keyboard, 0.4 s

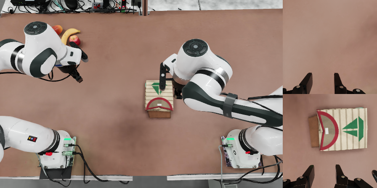R 152 763 305, 0 100 2, 6 -2 100, 40. L -343 776 389, 0 100 0, 68 0 -73, 39. Camera 1036, -2 93 36, 100 2 0

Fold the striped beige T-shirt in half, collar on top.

R> a1 x1
